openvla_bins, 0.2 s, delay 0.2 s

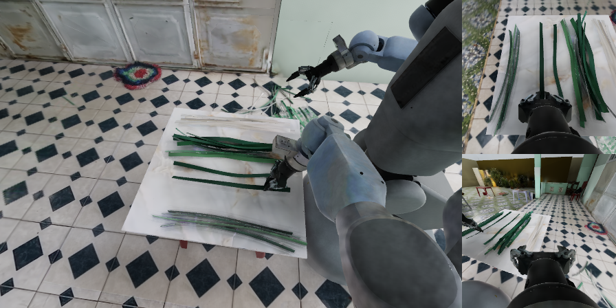R 245 -270 924, -81 43 39, -14 -80 58, 103. L 118 114 757, -34 53 78, 14 -79 60, 15. Camera 722, 0 -60 -80

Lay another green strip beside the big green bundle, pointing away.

128 128 128 128 128 128 255 128 105 144 127 126 128 0
